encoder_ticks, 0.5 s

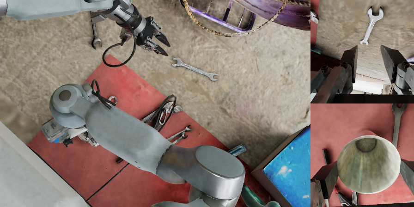R joints -12 80 -78 98 -37 -25 -74, 198 68 118, 0 0 -100, 27 96 0, 76. L joints 25 -58 36 -58 145 -17 -37, 526 71 100, 21 -64 -74, 86 48 -18, 32. Camera 162 -209 1362, 17 15 -97, 66 -75 0
1912,2954,1159,3159,1622,1768,1205,76,2330,1393,2459,1388,3699,1856,1631,32

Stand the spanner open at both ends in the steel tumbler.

1910,2954,1157,3159,1621,1769,1206,69,2301,1322,2507,1466,3773,1900,1640,30
